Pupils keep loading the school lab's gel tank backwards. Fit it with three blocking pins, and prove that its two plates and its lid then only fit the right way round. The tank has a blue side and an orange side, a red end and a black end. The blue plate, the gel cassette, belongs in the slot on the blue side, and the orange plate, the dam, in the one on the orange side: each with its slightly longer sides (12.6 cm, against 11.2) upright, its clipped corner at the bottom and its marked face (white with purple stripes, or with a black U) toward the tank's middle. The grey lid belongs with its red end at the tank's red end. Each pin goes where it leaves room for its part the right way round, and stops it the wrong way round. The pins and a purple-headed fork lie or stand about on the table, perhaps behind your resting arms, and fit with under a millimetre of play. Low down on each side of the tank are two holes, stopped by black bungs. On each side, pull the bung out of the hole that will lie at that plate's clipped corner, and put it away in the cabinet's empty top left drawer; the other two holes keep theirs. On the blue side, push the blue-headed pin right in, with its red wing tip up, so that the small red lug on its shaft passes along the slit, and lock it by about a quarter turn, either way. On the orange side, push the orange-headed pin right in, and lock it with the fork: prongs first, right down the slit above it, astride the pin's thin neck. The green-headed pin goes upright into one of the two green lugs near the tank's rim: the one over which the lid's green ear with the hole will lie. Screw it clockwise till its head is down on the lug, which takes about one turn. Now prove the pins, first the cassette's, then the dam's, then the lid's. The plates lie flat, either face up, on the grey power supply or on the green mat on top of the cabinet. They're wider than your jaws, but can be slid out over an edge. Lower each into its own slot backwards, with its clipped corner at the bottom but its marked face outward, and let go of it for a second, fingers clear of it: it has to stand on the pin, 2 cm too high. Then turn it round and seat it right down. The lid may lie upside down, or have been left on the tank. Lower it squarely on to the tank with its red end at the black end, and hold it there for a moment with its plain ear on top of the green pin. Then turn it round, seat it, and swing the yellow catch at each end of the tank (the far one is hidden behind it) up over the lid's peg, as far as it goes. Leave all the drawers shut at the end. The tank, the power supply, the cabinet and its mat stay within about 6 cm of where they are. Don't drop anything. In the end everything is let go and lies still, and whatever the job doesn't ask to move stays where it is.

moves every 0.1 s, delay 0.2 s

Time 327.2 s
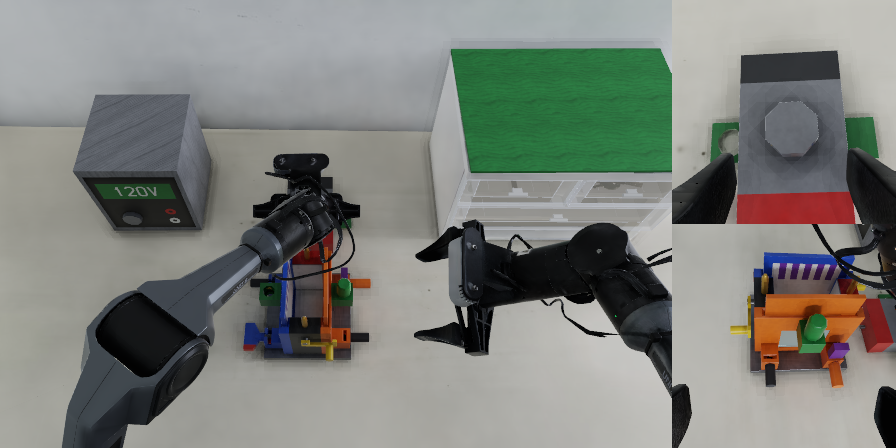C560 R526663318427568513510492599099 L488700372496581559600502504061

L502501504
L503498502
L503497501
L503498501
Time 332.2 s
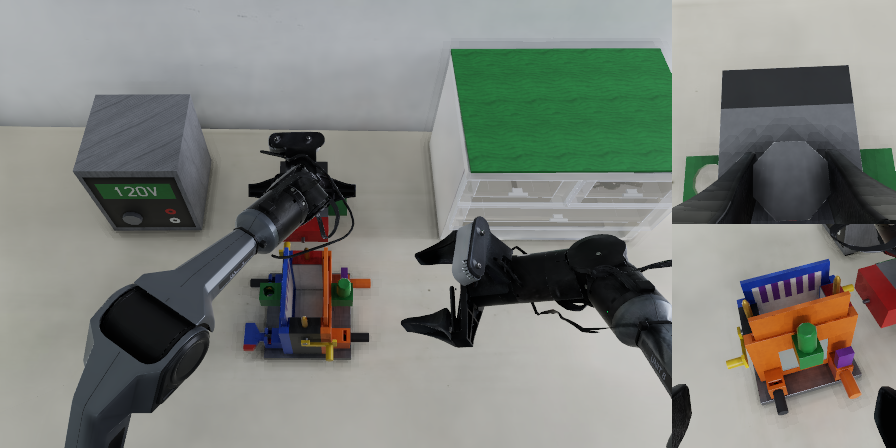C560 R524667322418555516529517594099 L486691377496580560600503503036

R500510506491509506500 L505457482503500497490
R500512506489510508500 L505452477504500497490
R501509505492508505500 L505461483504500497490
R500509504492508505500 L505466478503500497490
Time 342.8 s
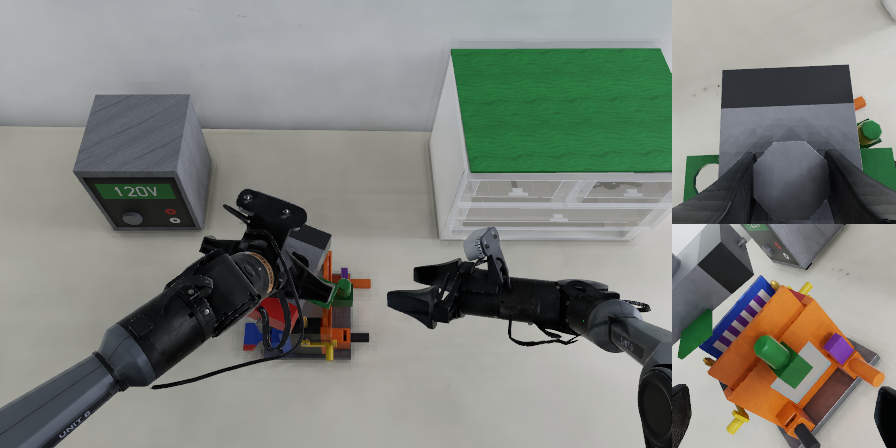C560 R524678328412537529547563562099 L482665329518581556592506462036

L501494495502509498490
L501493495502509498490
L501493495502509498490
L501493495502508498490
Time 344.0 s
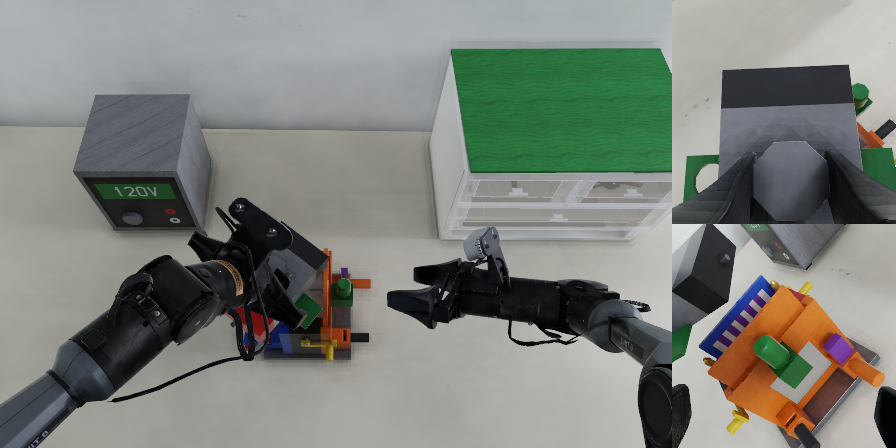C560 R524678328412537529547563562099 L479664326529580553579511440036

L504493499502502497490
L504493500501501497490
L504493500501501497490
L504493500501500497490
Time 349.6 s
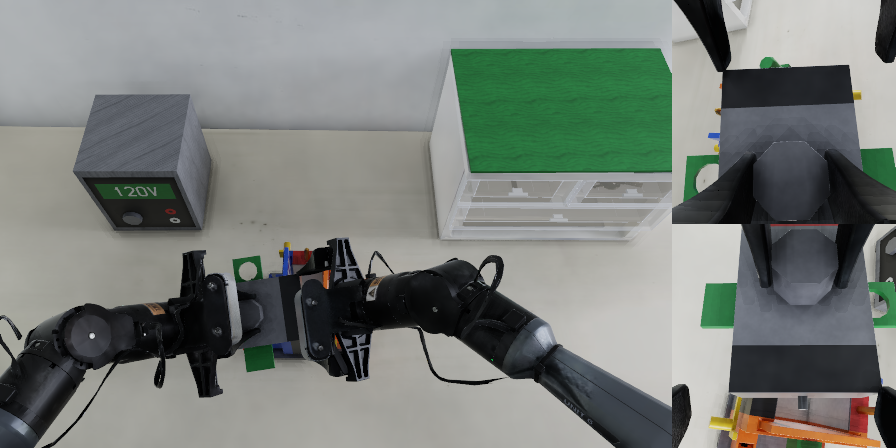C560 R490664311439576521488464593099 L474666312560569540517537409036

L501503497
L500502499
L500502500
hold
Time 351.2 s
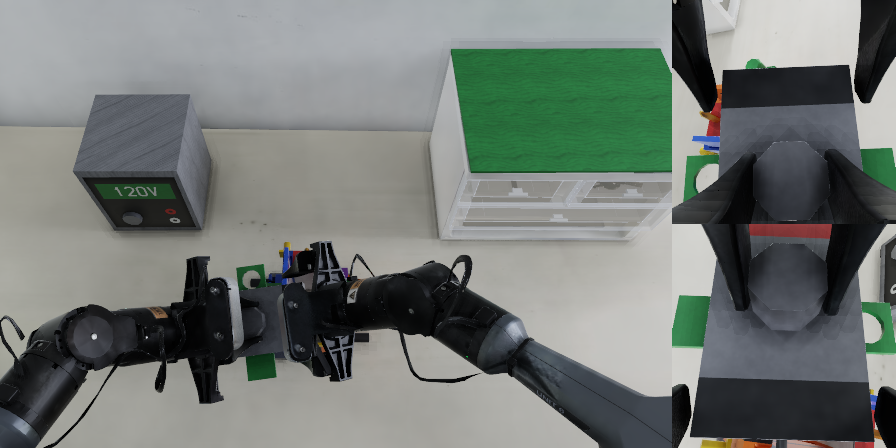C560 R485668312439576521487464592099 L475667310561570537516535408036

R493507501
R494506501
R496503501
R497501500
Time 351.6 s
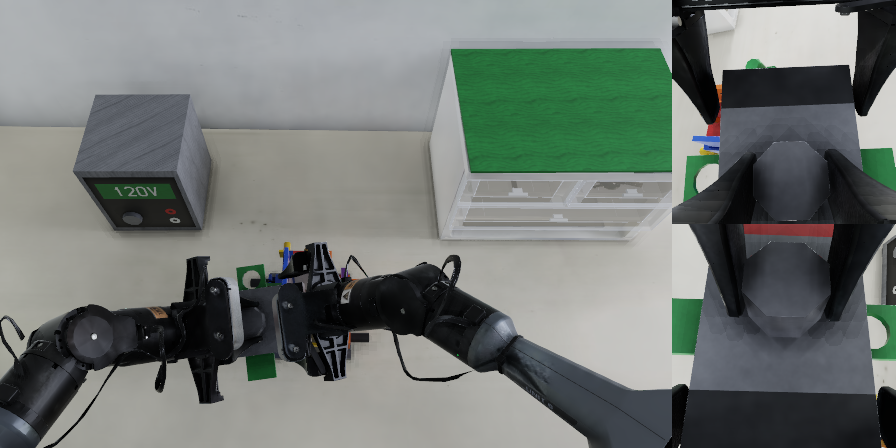C560 R483670313439576521487464593099 L475667310561570537516535408036

hold
hold
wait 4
R500501500500500500460
R500501500500501501460
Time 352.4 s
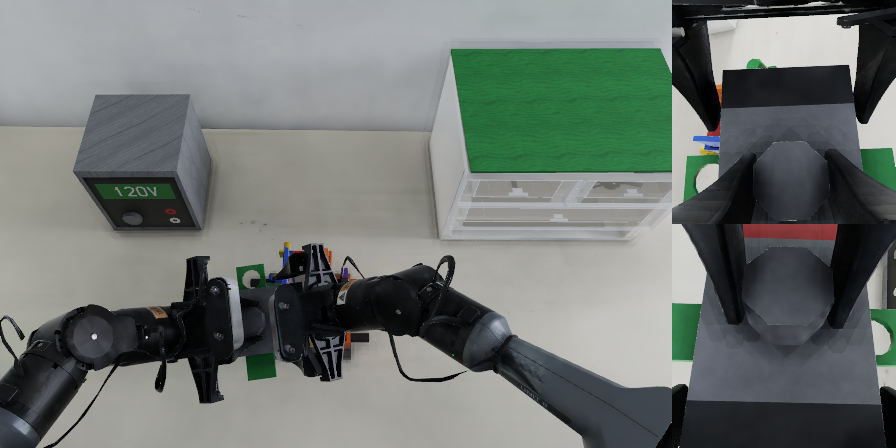C560 R482671313438576521487464592099 L475667310561570537516535408036

R501501500500500500460
R501500501500500500460
R501500500499500500460
R500500500500500500460
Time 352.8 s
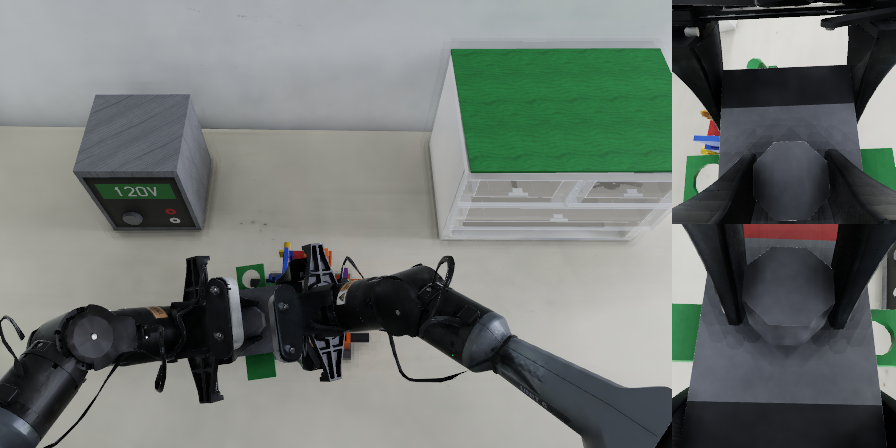C560 R482671313438576521487464592084 L475667310560570537516535408036

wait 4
L500500500500500500516
L500500500500500500516
L500500500500500500513
R500498500
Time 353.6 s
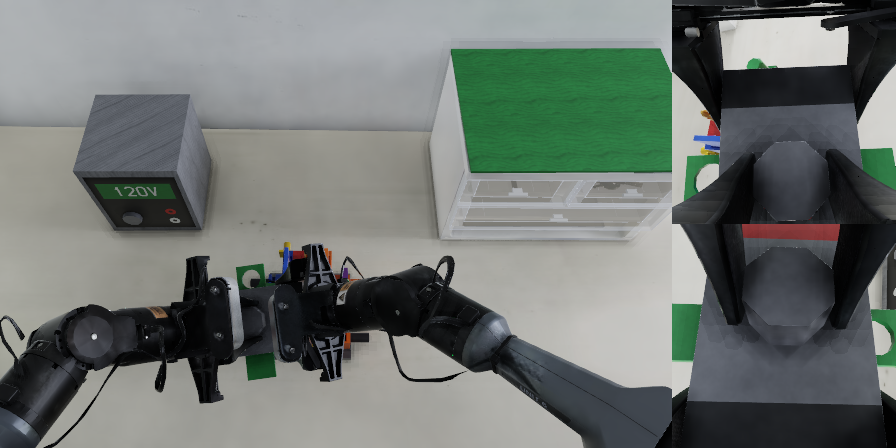C560 R482671313439576521487465593084 L475667310560570538516535408050

R500496500
R500496500
R500496500 L496496497
R500496500 L493492495
R500497500 L490489492
R500497500 L488487491
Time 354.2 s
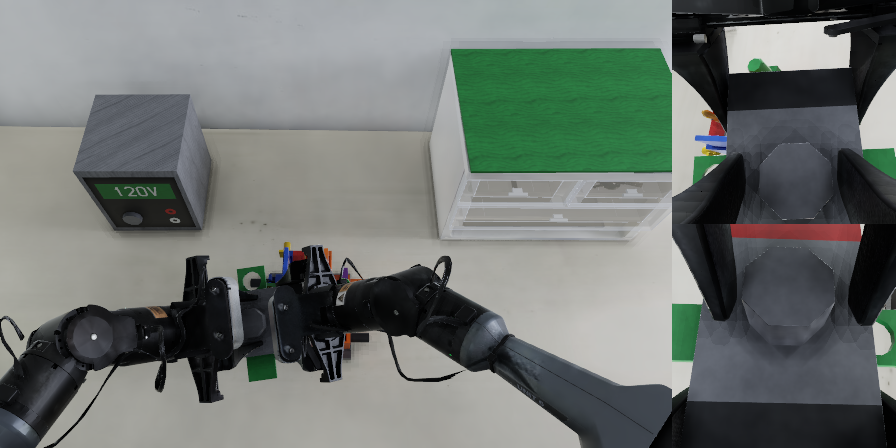C560 R482672313439577520487465593084 L474666310561570538517536408050

R500498500 L488487491
L488487491
L488487492
L488488492
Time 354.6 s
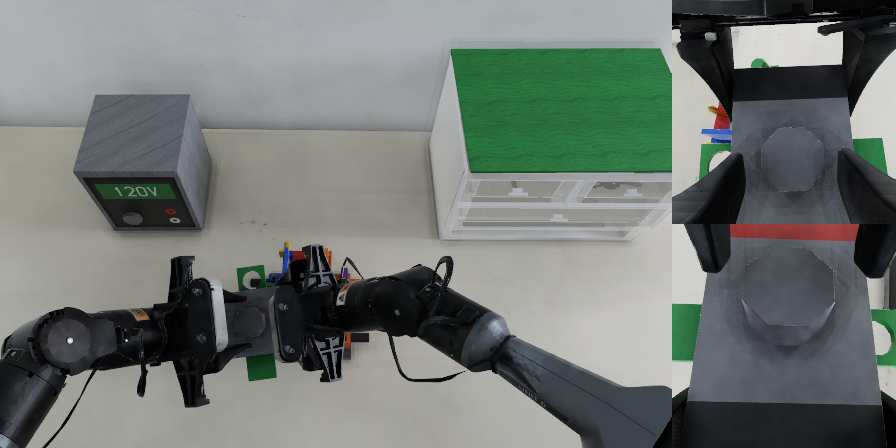C560 R482671313439576521487464593084 L471663308561570538517535408050

L489491493498500500500
L491494494498499499500
R505498505498508501490 L492496495497498498507
R509496510496516501490 L493497496497497498507
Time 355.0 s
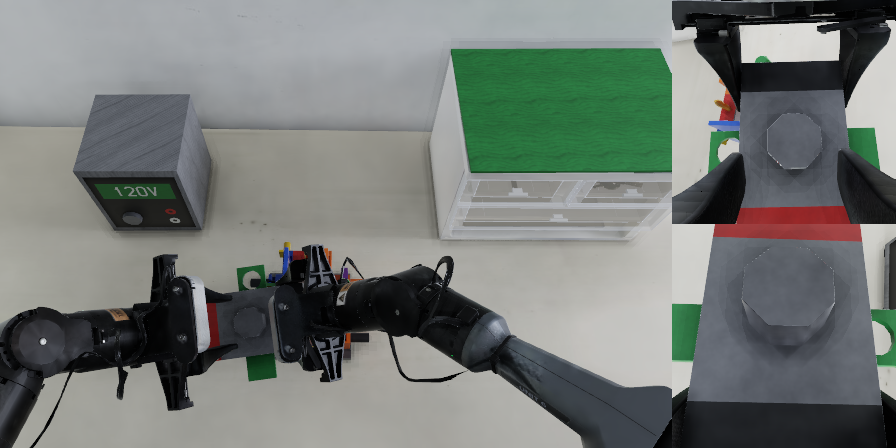C560 R482671313439576521487464593084 L467659307561570538518534408050

R511494514494522502490 L495497496496497497506
R511492516494524502490 L495497497496496496500
R509492514495524502490 L495498497495495495500
R506491513495523502490 L496499497495495495500
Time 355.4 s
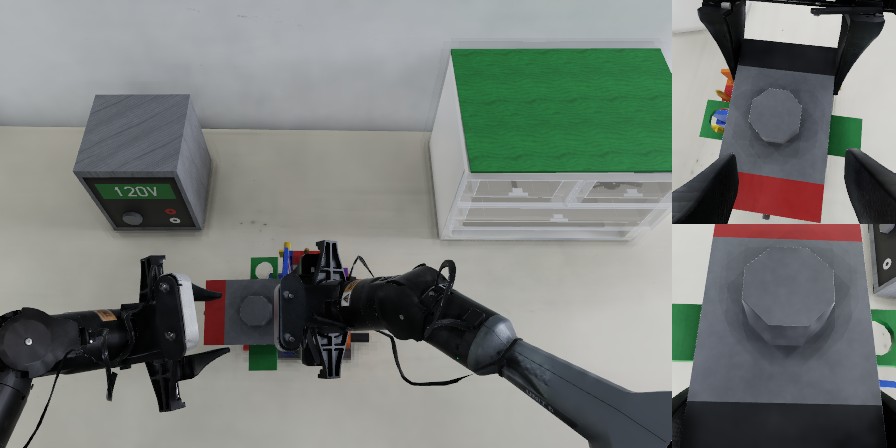C560 R486670316443577528506470595084 L465658306561570538523531408059

R504490513495523503490 L496500497495495495505
R504489513495523504490 L496502496494495495505
R504491511495524504490 L496503496493494495505
R504493509495523503490 L496504496493494495500
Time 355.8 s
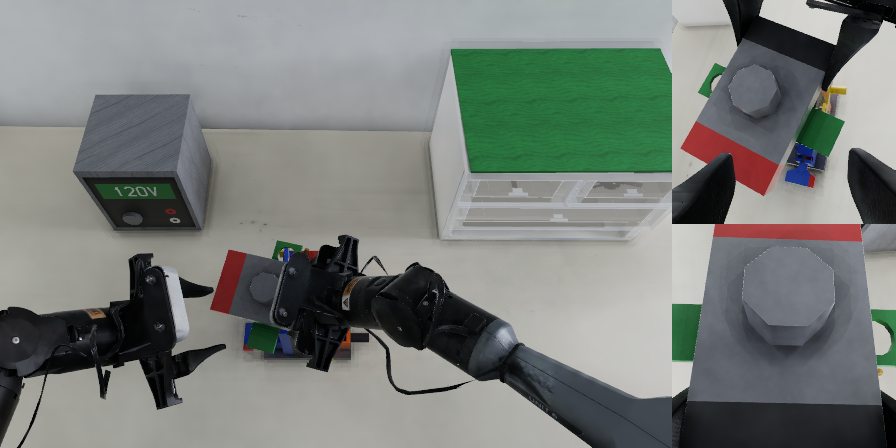C560 R488669320450579537532477592084 L464657307562568540531526409064

R504493509496523503490 L496504496493494495505
R504494509496523503490 L496505496493494494500
R503495509496524503490 L497505496493494494500
R503497509497524503490 L497504497493494494500
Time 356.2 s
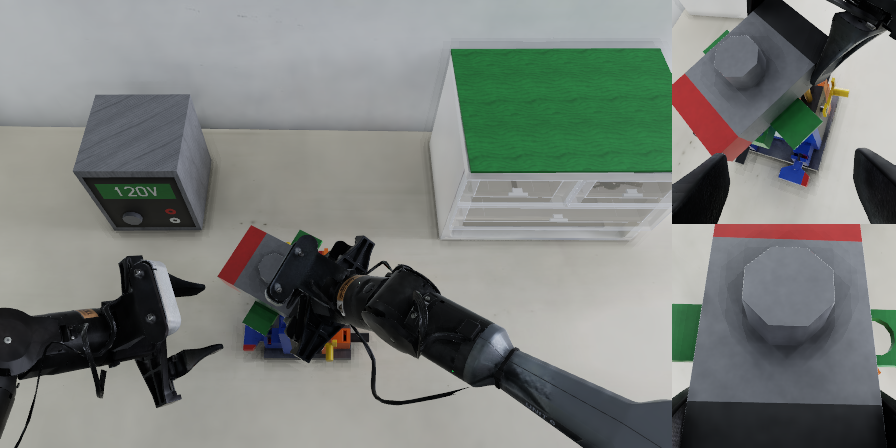C560 R490667322459580544556484581084 L462658307562567541539519410070

R502500508497524502490 L497504497493494494505
R503501508498524502490 L497504497493495494505
R503502508498524502490 L497505497493495494505
R503502508499524502490 L497506497493494494500
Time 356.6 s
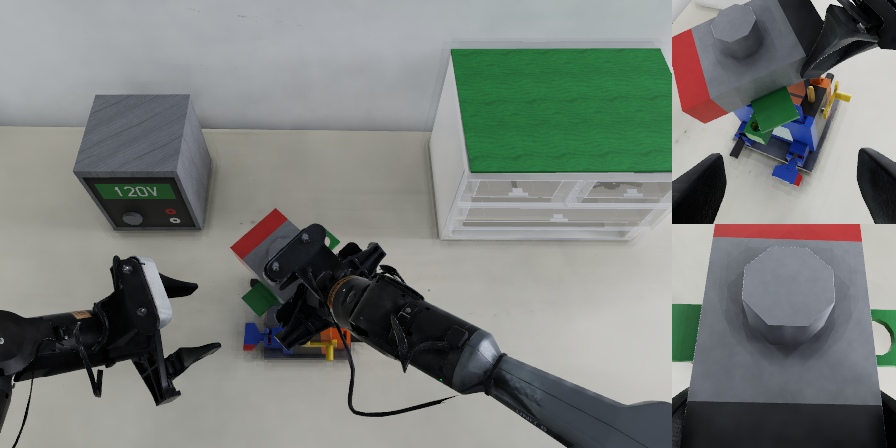C560 R492666323469580551577490563084 L461659308562566542547512413074

R502503507500524502490 L497506497492494494500
R503504506500524501490 L497506497492494494500
R503506505501524501490 L497506498493494493506
R503506504501524501490 L497507498492494493506
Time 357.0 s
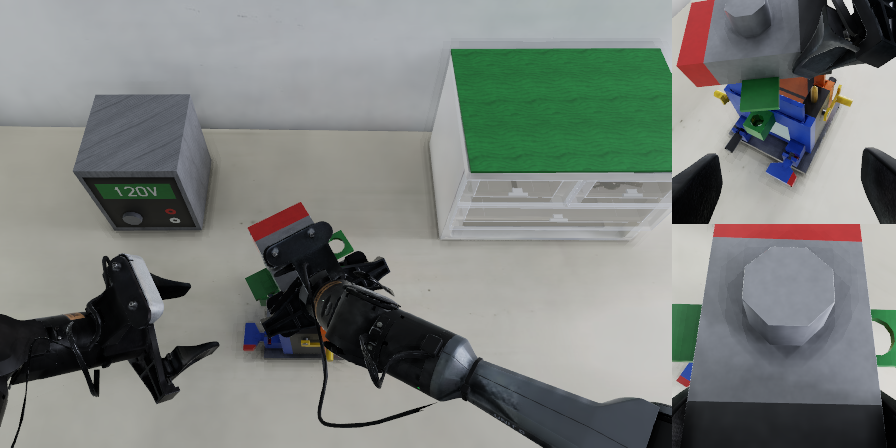C560 R492667324480581556591494541084 L459659308562565544554505416076

R502508502502525501490 L497507498492495493505
R501508500503525502490 L497506498492495493500
R499508499504519501490 L498506497493496494500
R498506499504513499490 L499505497494497495500
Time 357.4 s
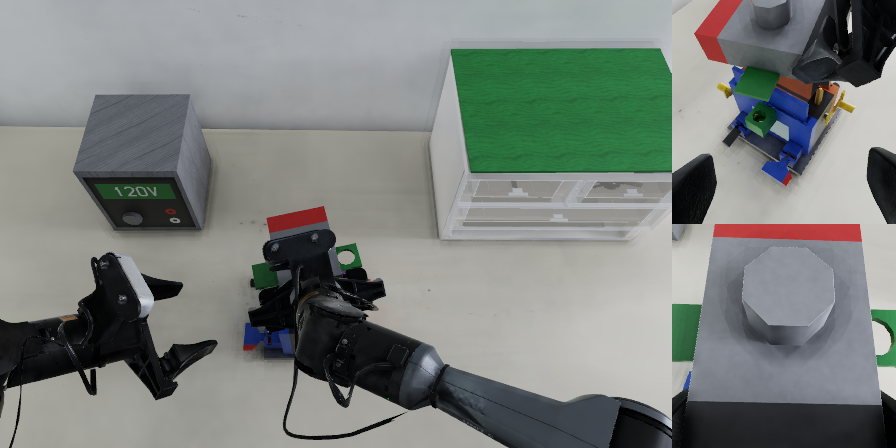C560 R492670322493581559599498515084 L458660308563563545560497420084

R498504501504508498490 L500505497495498496500
R498503501504506498490 L500505497496498497500
R499504501504506498490 L501505497496499497500
R499504501504506498490 L500505497496499497500
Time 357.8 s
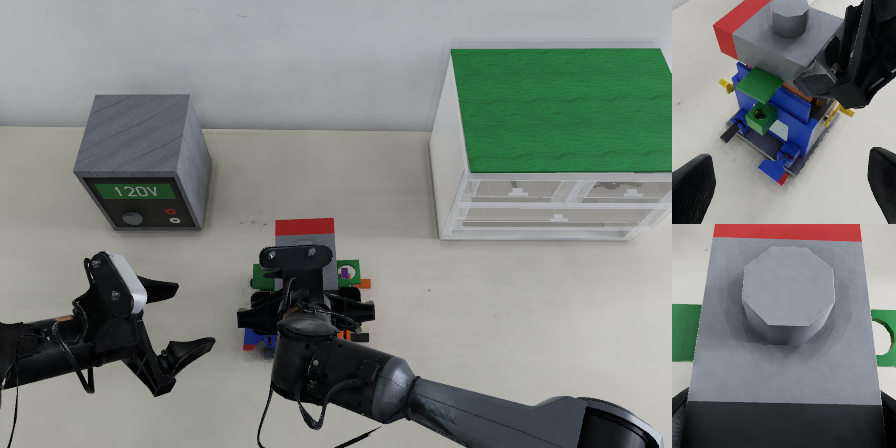C560 R490672320497580560600501503084 L457660308563562546563493423084

R501502503503504497490 L500504497496499497500
R502500505503503496490 L501504497496500498500
R504499506503502496490 L502504496497500498500
R504499505503501496490 L502504496497501498500
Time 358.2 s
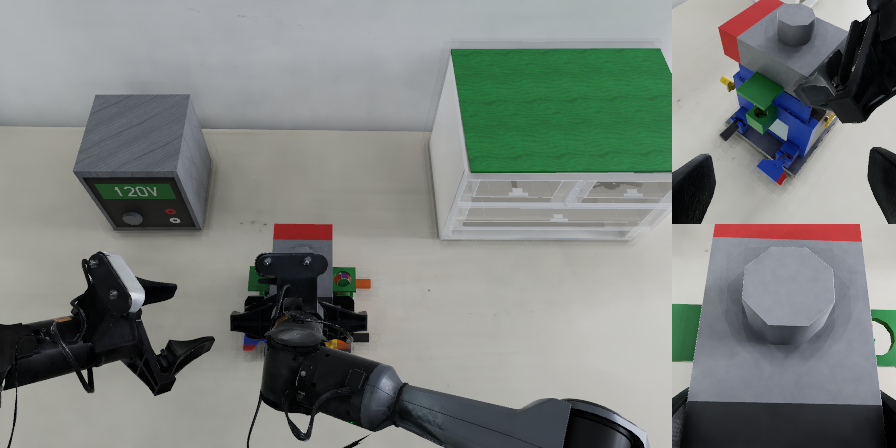C560 R489673319499579561600502499084 L457661309563562546564491424084

R504500505503501496490 L501503497
R504500505503500496490 L501501498
R503500504503500497490
R502499503
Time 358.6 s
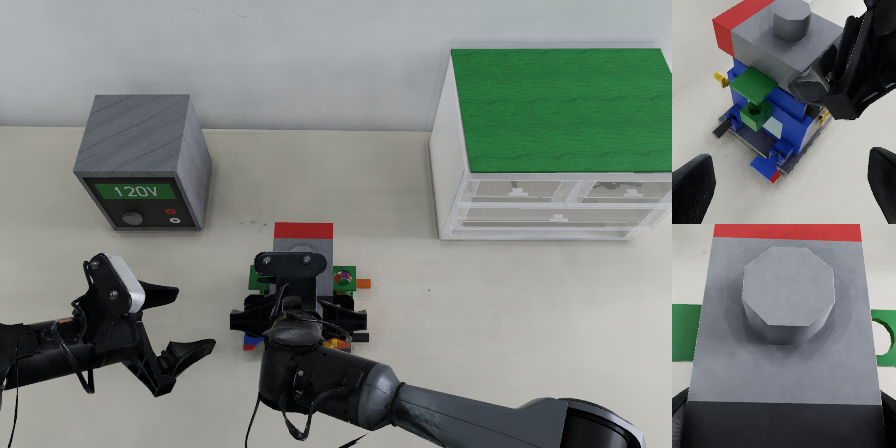C560 R489673320500579562600501498084 L457661308564562544564488424084

hold
hold
hold
R500506499 L498501501499498498506
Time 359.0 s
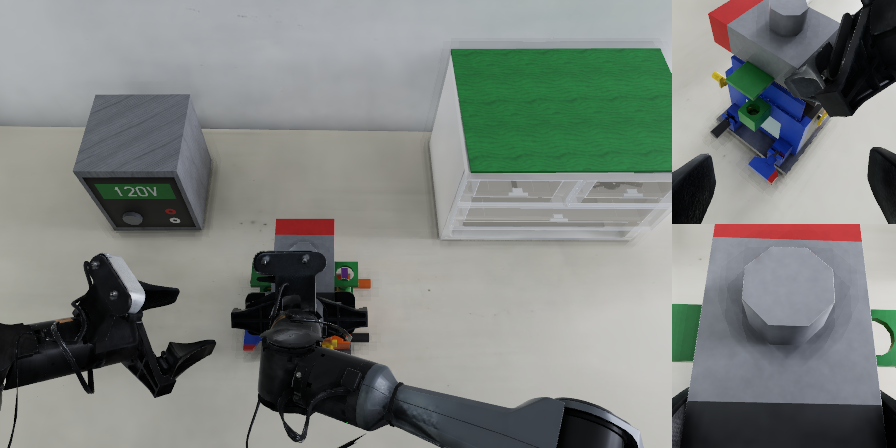C560 R490672321501577563600499499084 L458661307565562544564487424084

R499511499 L497503501497496497506
R499510499 L497503502496494495505
R499507499 L497503503495493495500
R498503499 L497503503494493494500
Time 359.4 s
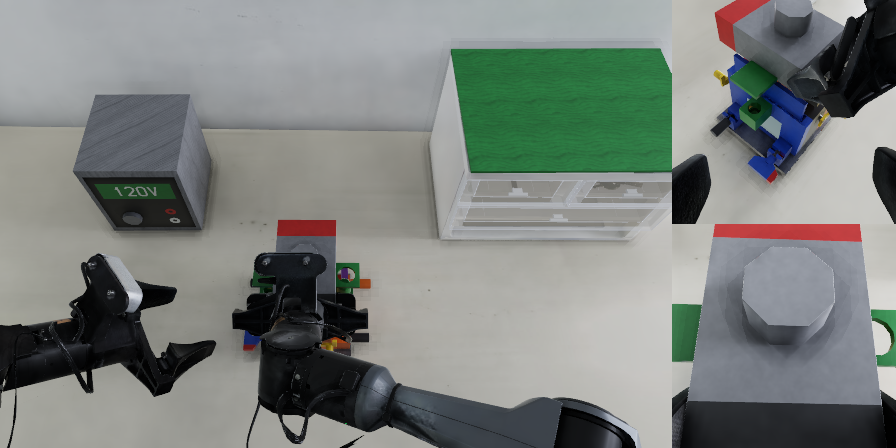C560 R491674321503577563600498497084 L457662308565562544566484426090

R497501499 L496503504494493494500
R497501499 L496503504494493494506
R498501499 L497503503494493494506
L497503503494494494505
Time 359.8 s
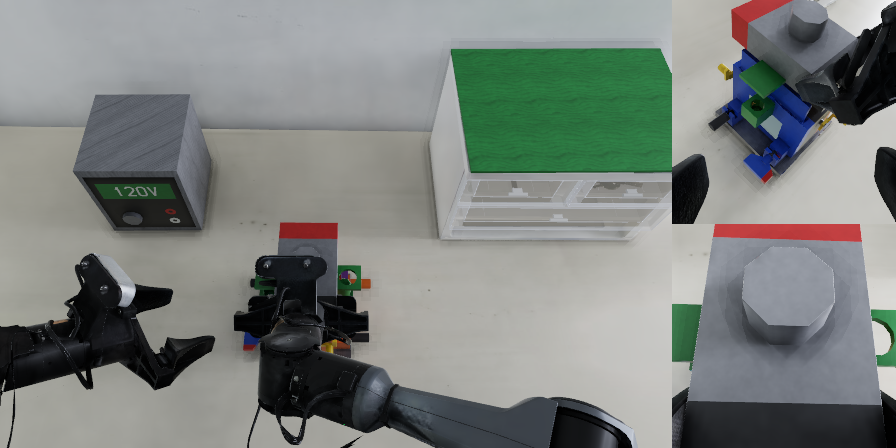C560 R491675320503577563600498497084 L456663309565560546570475433094

L497504503494494493500
L498503503495494493500
L498503503495493493500
L498502504495494494500
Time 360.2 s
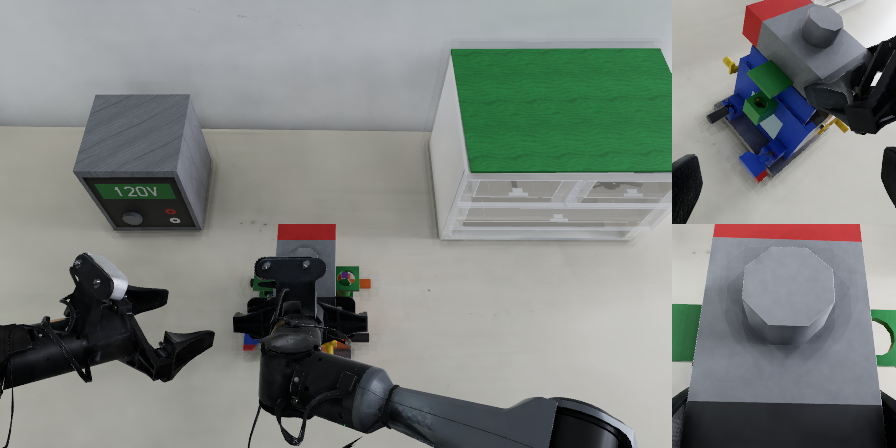C560 R490675320503577563600498498084 L455665310567559546572466440099

L498503504494494494500
L498503504494494494500
L498503504494494493500
L498503505494494493500
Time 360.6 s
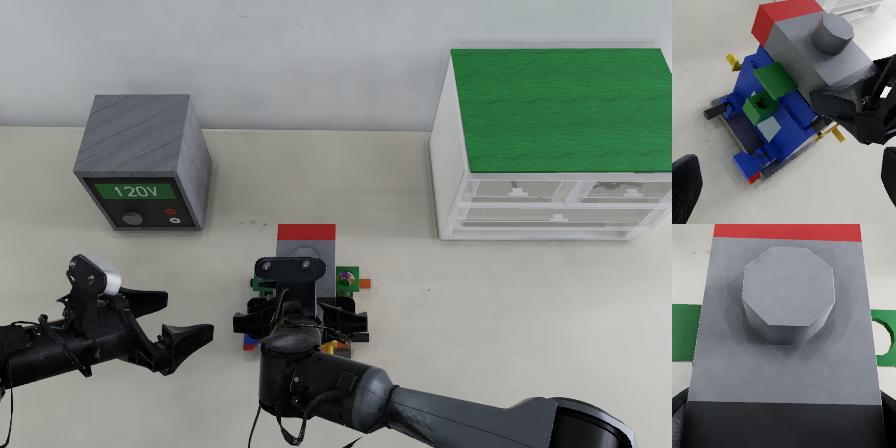C560 R490675320503577563600498498084 L455666310568557547573457447099

L499503505494494493500
L499503504494494493500
L499503504494494493500
L499503505494494493500
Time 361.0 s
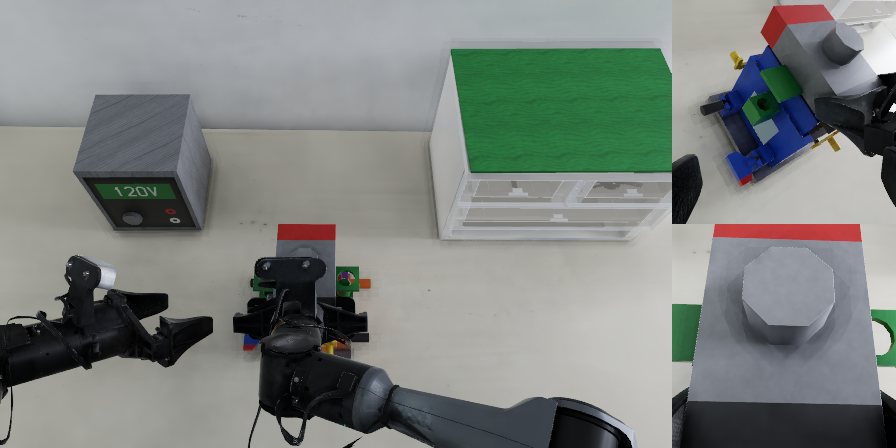C560 R490675320503577563600498498084 L455666312569555547573449454099

L499504505494494494500
L500504505494494494500
L500504506495494494500
L500504507495493494500
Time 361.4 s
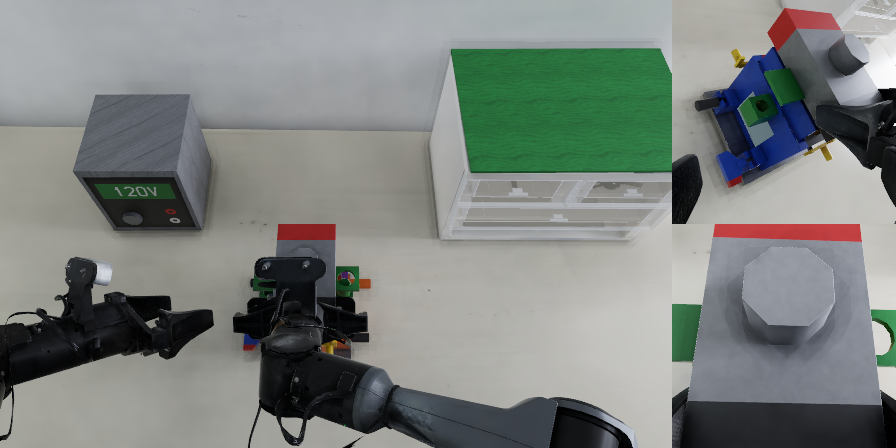C560 R490675320502577563600498498084 L455667313570553547570440463099

L499504507495493494500
L499504507494493494500
L499505507494493494500
L499505507494493494500
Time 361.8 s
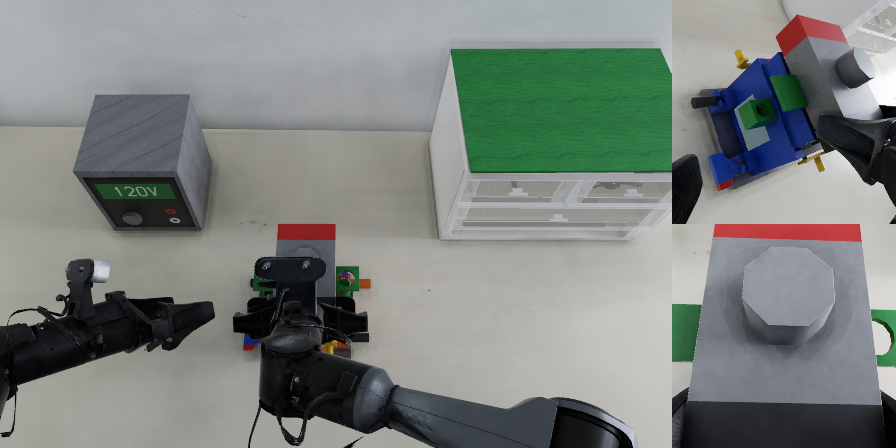C560 R490675320502577563600498498084 L456668314571551549568433471099

L500505506494494494500
L500504506494494495500
L500504506494494495500
L500505506494494494500
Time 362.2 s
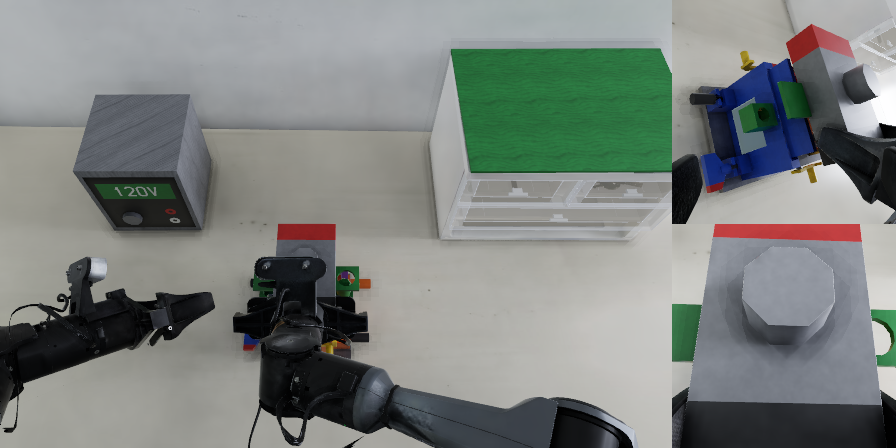C560 R490675320502577563600498498084 L456669316571549551564425482099

L501505506494494494500
L501505506494494494500
L501505506494494494500
L500504505496496496500
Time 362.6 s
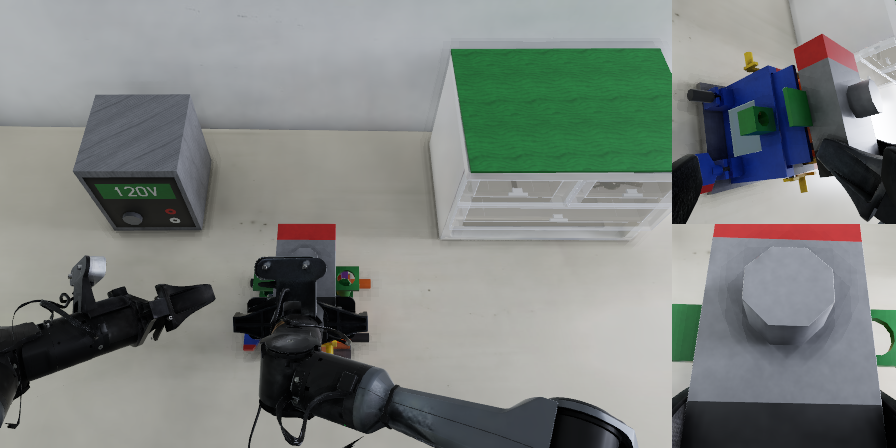C560 R490675320502577563600498498084 L456670318571547552559420491099

L500502503498498499500
hold
hold
hold
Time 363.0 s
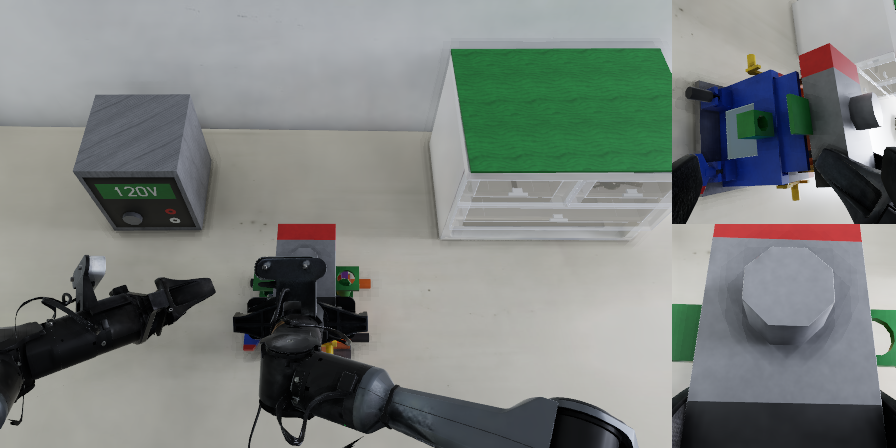C560 R490675320502577563600498498084 L457671319571546553556417496099

R500503501500501500490
R500506502
R500507502500502501490
R500506502
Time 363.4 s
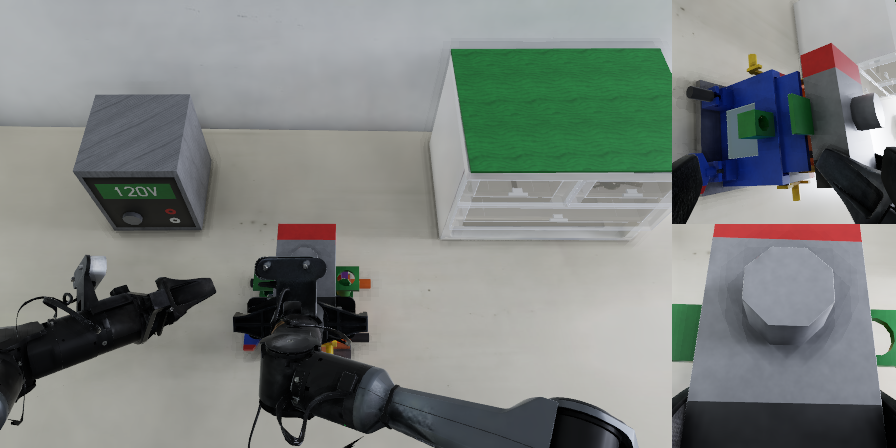C560 R490675320502577563600499498084 L457671319571546553556417496099

R500505502
R500505502
R500505502
R500508502
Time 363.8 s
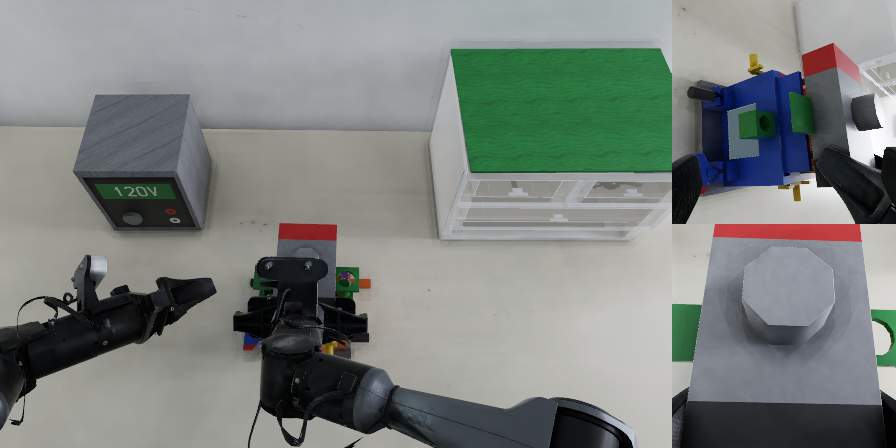C560 R490676320502577564600500496084 L457671319571547553557418497099

R500510501
R500509500
R500509500
R500510500
R500508501
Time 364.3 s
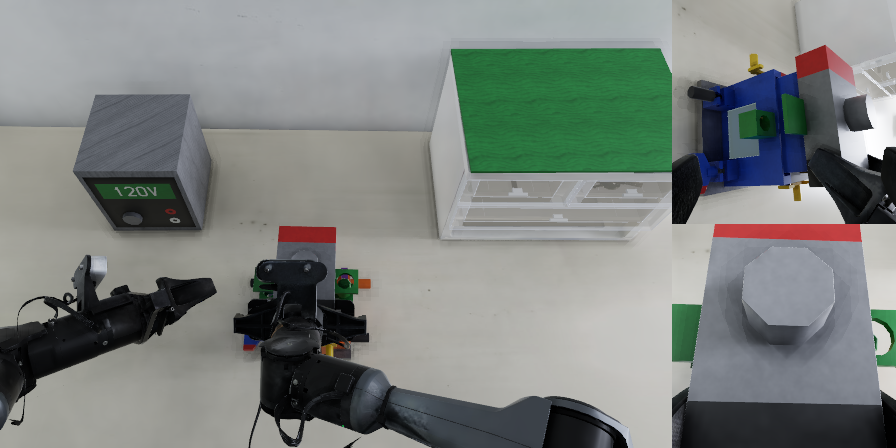C560 R490678321502577563600500497084 L457671319571547553557418497099

R501509501
R501510500
R501509500
R501510500
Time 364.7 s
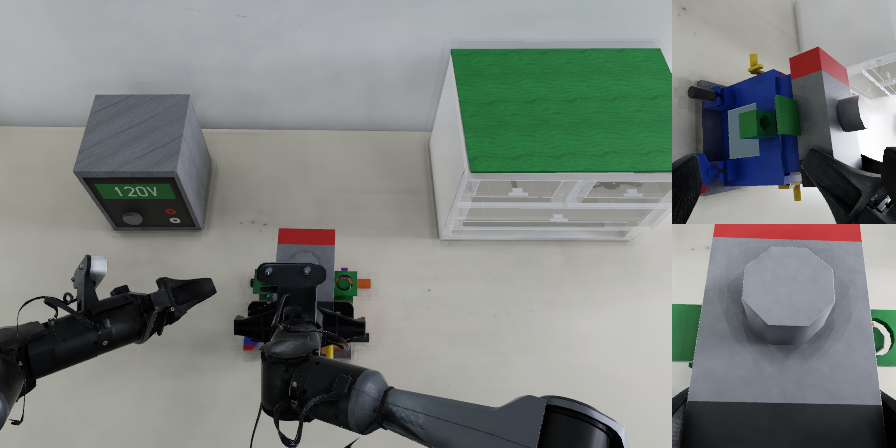C560 R490680321501577564600501497084 L457671319571547553557418496099

R502511500
R502509500
R502510500
R501510501
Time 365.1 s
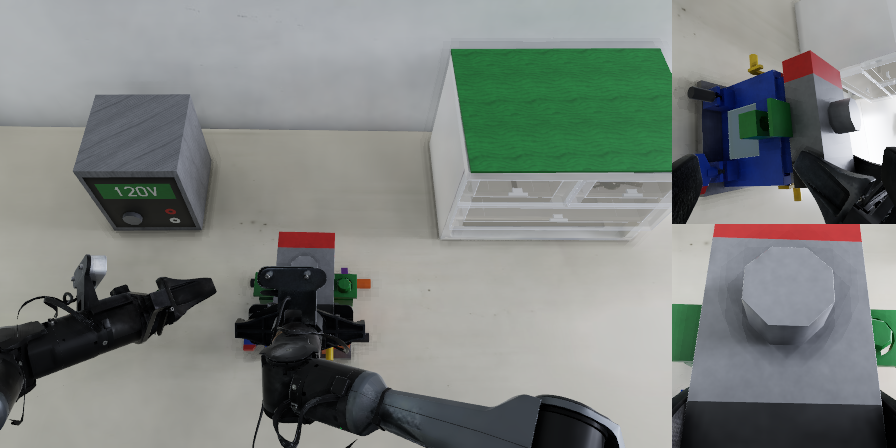C560 R489682320501577564600501497084 L457671319571547553557418496099

R501508501
R501509500
R501510500
R501509500
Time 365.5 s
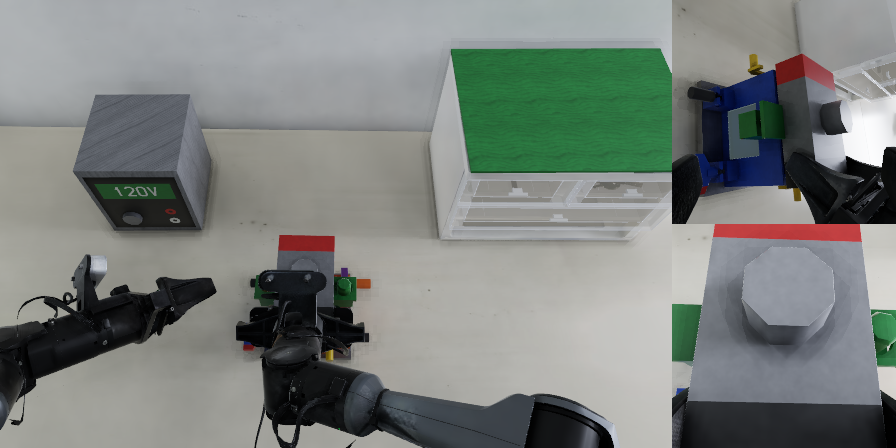C560 R489685320501577564600500497084 L457671319571547553557418496099

R501506501
R501504500
R501504500
R501504500
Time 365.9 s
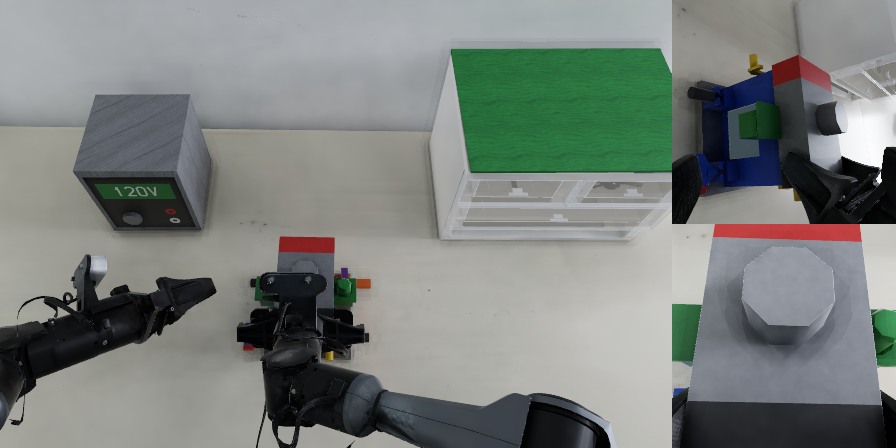C560 R490686321502577564600500497084 L457671319571547553557418496099

R501504500
R501504500
R501504500
R500500500
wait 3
R500490500 L501496501502501501500
R500481500 L502492501504503503500
R500472500 L503489501506504504500
R500465500501500501490 L503489501507505505500
R509462500501495501490 L504489500507505505496
R517462499500491500490 L504489499507506505500
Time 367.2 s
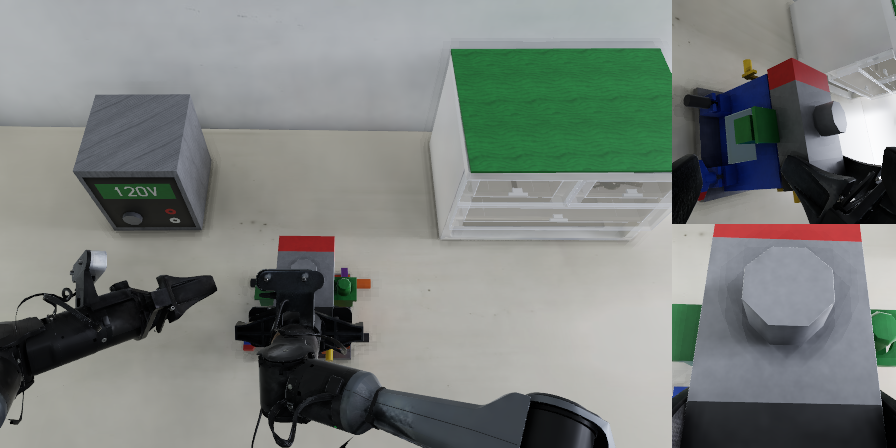C560 R489683320503578563600498497084 L457669320571546553559420491099

R521468500500484497490 L505490498508506505495
R522476502499479496490 L505491498508506505500
R515482503499476495490 L506491497508507505500
R508483504500475496490 L505491496507507505500
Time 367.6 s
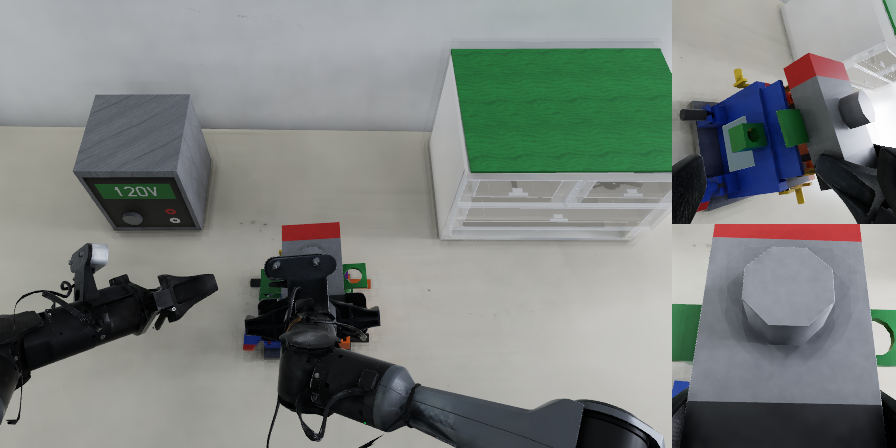C560 R495673320498579561599495510084 L458665320571546553563425481093

R501483503501475496490 L506491496507507505500
R497483502501474496490 L506491495507507505500
R495484499501474497490 L506492495507507505494
R495484497502474497490 L506492495507507505494
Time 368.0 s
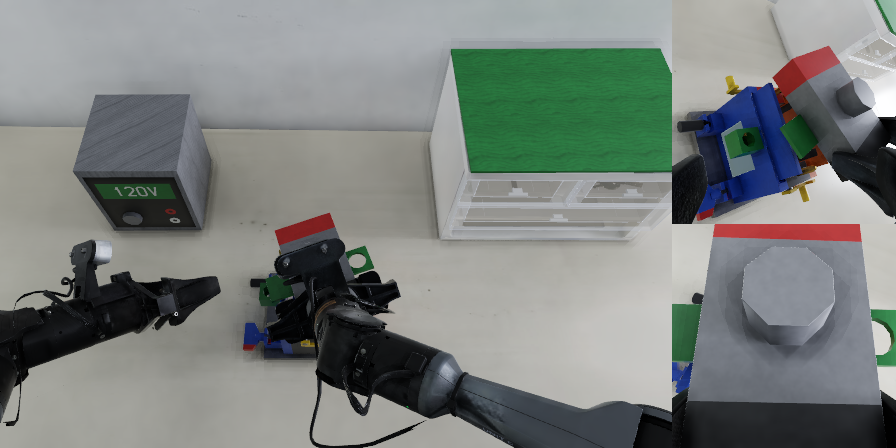C560 R497671322489581558594489533084 L459663320571546553566430473093

R495485494503474498490 L506493494507507505495
R494486493503474498490 L506493494507507505500
R493487493503475498490 L506494494507507505500
R493488492503475499490 L505494494507507505500
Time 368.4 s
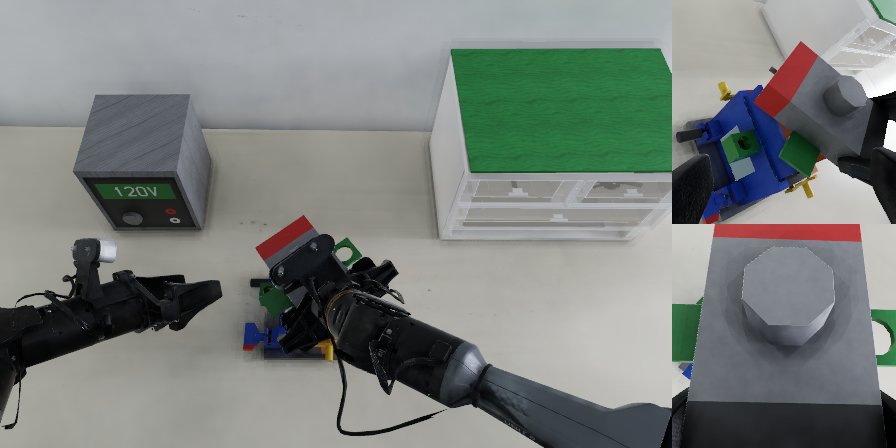C560 R496670321479583552580484558084 L460661319572547552568436463086

R493489492504475499490 L505495494507507505500
R492489492505475499490 L505495494507507505500
R492489491505475499490 L506495494506507505494
R492489491505475499490 L505496494506507505494
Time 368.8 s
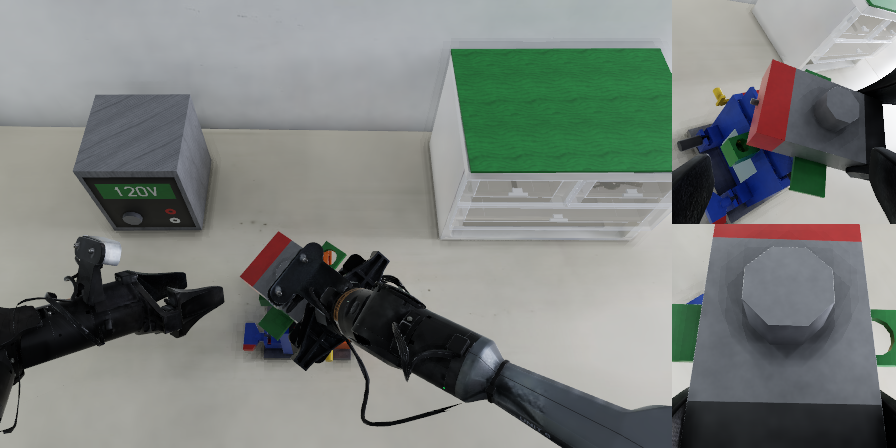C560 R495670318470585543557480580084 L461659317572547551569445454086

R493489491506475499490 L505496494506507505500
R493488490506476499490 L505496494507507505500
R494488490506476499490 L505496493507507505500
R496487491506477499490 L505496493507507505500
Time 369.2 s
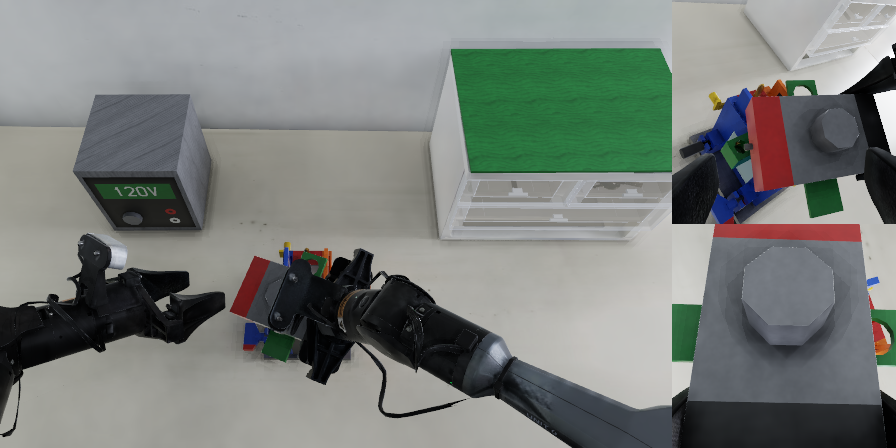C560 R493671315465586536534476591084 L462658316572548550569451447080

R498485491507477498490 L505496493506507505494
R499484490507477497490 L505496494506507505494
R499481491506480498490 L504497494506506504495
R497478493505483500490 L504498495505505503500
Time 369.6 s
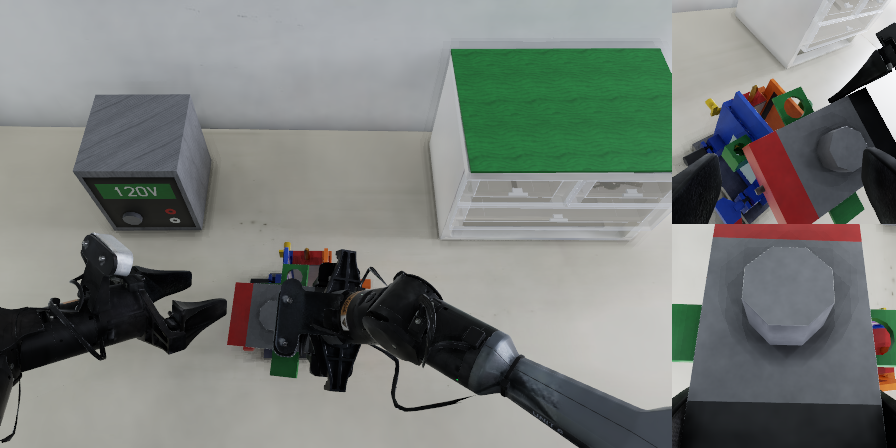C560 R493671311461587529503470595084 L463657315573549548568460438075

R496476495505487502490 L504498495504505502500
R496477496505490502490 L503499495502504502500
R497481498503494503490 L503499494503505503500
R497484499502497504490 L504498494505506504500
